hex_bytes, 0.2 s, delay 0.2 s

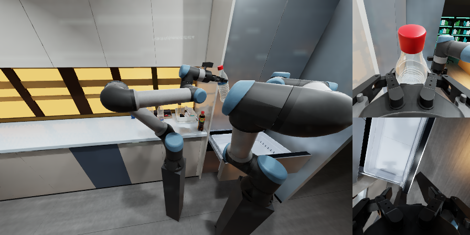R 582 364 618, 0 100 -2, 43 -1 -90, 85. L 313 122 740, 95 21 22, 23 -3 -97, 56. Camera 666, 0 49 87, 100 0 0

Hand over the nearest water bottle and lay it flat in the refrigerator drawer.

8008008008008008000028E78708F977982383DCE2
